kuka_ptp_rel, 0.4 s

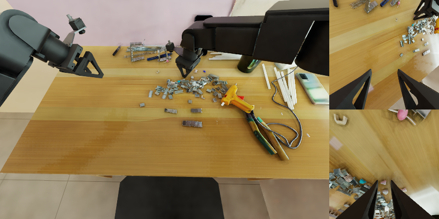R joints -78 16 101 -64 -85 4 71, 646 -65 12, 0 1 -100, 81 -59 0, 29. L joints 36 -51 -29 111 77 16 -88, 522 248 132, 20 -41 -89, -43 -85 29, 60. Torso joints 120. Base. Camera 220 26 431, 50 0 -86, 0 -100 0

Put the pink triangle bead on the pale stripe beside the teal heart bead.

R: PTP_REL {A1 -0.86, A2 -0.35, A3 1.72, A4 0.13, A5 -0.98, A6 0.54, A7 -0.60}
R: GRIP(21.8)
